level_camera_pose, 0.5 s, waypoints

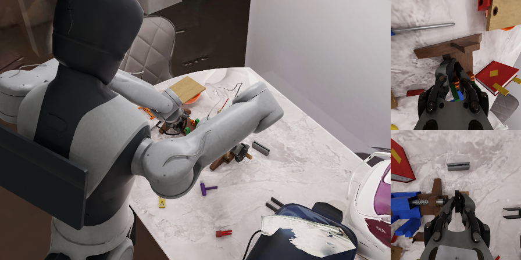R 171 1320 1165, 47 78 41, 69 -4 -72, 11. L -62 1353 1337, 16 86 48, 72 -44 54, 0. Camera 1398, 0 72 69, 100 0 0
R543830541547578541569496428011 L484838584516586548572456554000

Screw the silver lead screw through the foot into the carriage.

R542830541547578541569496428028 L484839583516587547573458554000
